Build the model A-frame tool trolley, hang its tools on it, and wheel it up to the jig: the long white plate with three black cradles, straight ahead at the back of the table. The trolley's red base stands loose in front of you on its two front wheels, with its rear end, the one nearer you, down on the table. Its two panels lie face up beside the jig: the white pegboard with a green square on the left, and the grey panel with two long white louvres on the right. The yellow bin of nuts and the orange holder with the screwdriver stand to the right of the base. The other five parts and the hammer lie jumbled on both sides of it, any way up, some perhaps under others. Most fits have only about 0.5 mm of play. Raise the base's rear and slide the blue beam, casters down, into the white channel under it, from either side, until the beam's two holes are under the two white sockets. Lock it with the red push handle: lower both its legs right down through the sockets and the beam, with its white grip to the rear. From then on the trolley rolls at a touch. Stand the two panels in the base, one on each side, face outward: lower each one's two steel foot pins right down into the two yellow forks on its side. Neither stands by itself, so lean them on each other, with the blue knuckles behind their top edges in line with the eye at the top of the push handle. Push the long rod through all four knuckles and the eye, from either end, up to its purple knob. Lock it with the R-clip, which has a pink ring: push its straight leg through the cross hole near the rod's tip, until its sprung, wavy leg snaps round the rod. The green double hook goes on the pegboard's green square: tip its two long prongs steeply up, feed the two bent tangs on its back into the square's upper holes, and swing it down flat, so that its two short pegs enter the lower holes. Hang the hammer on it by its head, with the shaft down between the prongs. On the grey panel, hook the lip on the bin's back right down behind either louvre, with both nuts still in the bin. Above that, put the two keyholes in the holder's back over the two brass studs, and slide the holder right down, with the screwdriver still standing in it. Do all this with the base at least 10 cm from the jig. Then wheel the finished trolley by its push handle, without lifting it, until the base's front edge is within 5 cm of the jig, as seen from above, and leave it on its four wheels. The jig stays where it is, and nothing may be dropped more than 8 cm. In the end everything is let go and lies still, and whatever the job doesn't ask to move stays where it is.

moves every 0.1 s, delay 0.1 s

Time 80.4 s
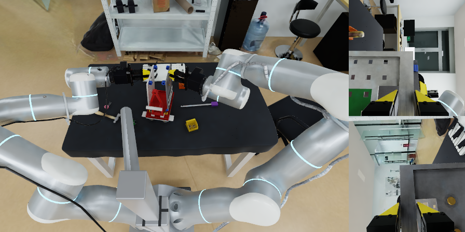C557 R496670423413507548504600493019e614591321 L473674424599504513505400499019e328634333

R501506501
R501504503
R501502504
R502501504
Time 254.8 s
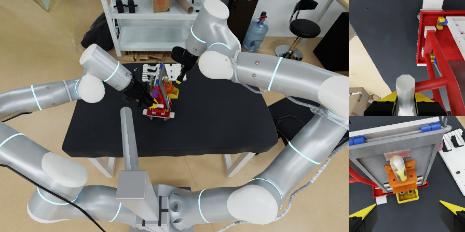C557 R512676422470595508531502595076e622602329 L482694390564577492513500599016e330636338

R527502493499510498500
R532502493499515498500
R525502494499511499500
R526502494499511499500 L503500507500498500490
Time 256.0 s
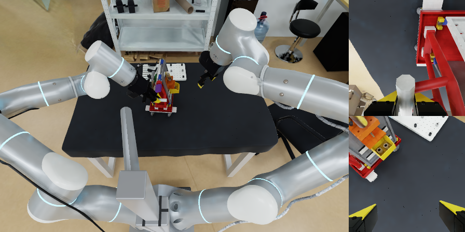C557 R544679415483597517578503563076e637601309 L486694399564577496506500600016e335638344

R527503494499511498500 L506500515500497500490
R532503493498515498500 L507500518500496500490
R526502494499511499500 L506500514
R525502495499511499500 L505500514500498499490
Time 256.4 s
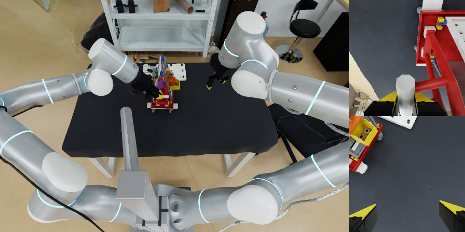C557 R555680412489598517588502548076e641602303 L488694405564577499502500600016e337639348

R526503494499513499500 L505500515500497499490
R526502495499511499500 L505500515500497500490
R516501496499506499500 L503500509
R513501497499505499500 L503500508500499500490
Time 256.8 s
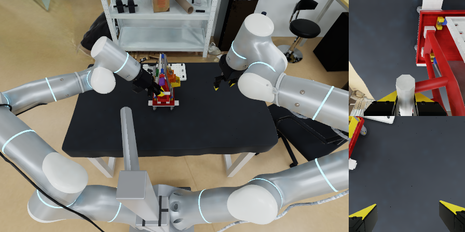C557 R565681410493598518594501533076e644603298 L490694410564577501499500600016e339640350

R513501497499506499500 L503501508
R513501497499506499500 L503500508500498500490
R511501498500505499500 L502500507
R509501498500504500500 L502500505
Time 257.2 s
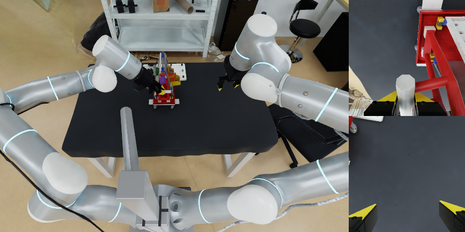C557 R569681409495598517597500525076e645604296 L491694413564577501497501600016e341640351

R507501497499503500500 L501501505
R507501498499503500500 L501501504
R506500499500503500500 L501500504500499500490
R506500499500503499500 L501500504
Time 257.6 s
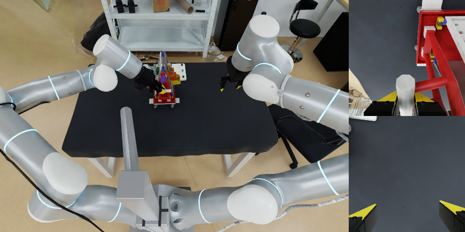C557 R572682408496599517598500521076e645604294 L491694414564577502496501600016e341641352

R506501498 L501501504
R503501499 L501501503
hold
hold
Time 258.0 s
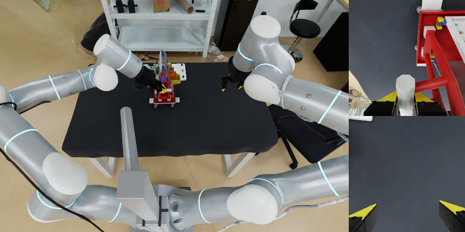C557 R573682408497599517598500519076e646604293 L491694415564577502496501600016e342641353

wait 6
L500500500500499500515
L500500500500499500515
L500500499500500500512
hold
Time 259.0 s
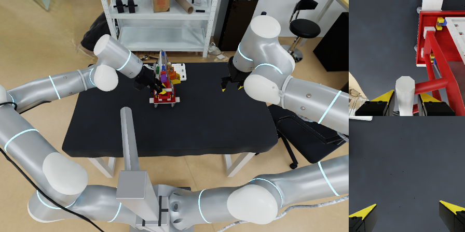C557 R573682408497599517598499519076e646604293 L492695415564577503495501600028e342641353

hold
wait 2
L489486500
L478474499
L471466502
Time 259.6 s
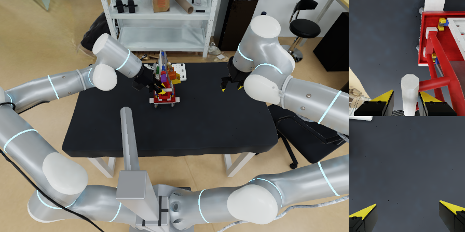C557 R573682408497599517598499519076e646604293 L490692414564576502496502600029e341639351

L470466501
L470466501
L470467500
L481479502
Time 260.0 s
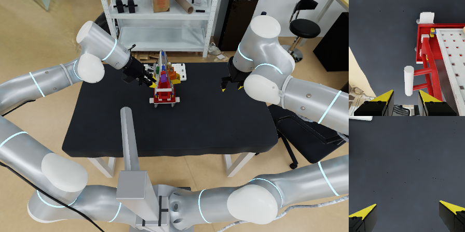C557 R573682408497599517598499519076e646604293 L479679414565576502496502600029e335632342

L491492502
L498500500
hold
hold
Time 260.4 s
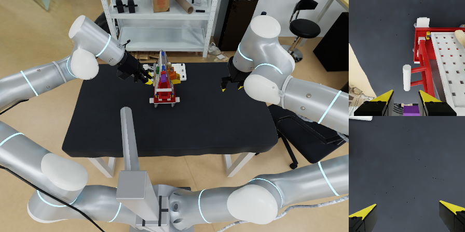C557 R573682408497599517598499519076e646604293 L476675415564576503495500600029e334629338

hold
hold
hold
hold
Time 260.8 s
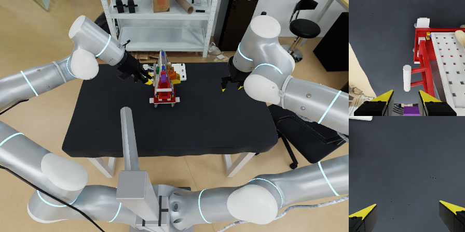C557 R573682408497599517598499519076e646604293 L476675415564577503495501600029e334629338

hold
hold
hold
hold
